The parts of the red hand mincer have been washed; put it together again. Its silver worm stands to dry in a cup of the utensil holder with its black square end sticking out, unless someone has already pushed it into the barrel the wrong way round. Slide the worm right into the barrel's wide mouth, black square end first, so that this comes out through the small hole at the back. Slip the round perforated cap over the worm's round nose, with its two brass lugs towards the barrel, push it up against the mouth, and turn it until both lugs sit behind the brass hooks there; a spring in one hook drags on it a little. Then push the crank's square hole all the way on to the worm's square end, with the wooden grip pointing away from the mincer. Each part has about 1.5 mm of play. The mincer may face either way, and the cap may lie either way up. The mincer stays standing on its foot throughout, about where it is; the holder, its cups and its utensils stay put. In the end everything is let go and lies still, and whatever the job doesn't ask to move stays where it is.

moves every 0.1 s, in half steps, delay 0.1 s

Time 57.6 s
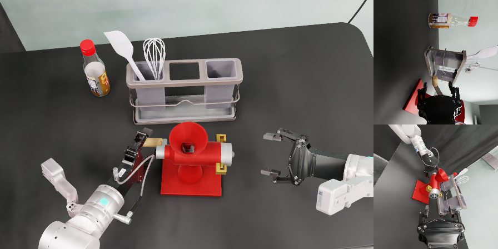C561 R541675329414534537502429570062e637632239 L483689341542529586500405531069e441664206

L489488471
L489470473
L486448468
L490462479
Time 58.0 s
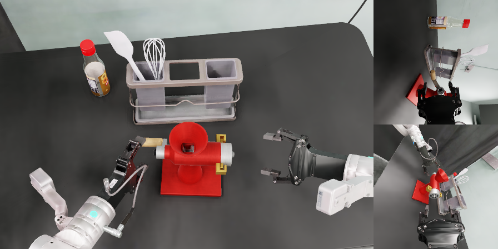C561 R541675329414534537502429570062e637632239 L481684334542529586500405532069e438662199

L497488492
hold
hold
hold
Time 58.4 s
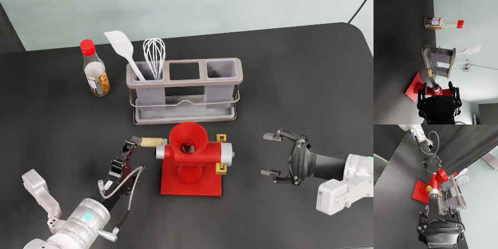C561 R541675329414534537502429570062e637632239 L480681332542529586500405531069e437661197

hold
hold
hold
hold
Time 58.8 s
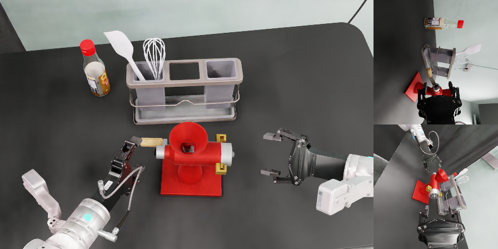C561 R541675329414534537502429570062e637632239 L480681332542529586500405531069e437661197

hold
hold
hold
hold
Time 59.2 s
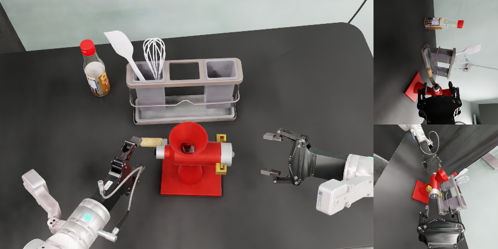C561 R541675329414534537502429570062e637632239 L480681332542529586500405531069e437661197

hold
hold
hold
hold
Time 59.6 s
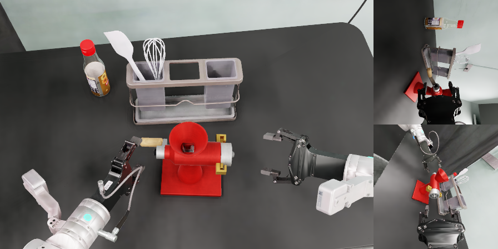C561 R541675329414534537502429570062e637632239 L480681332542529586500405531069e437661197

done
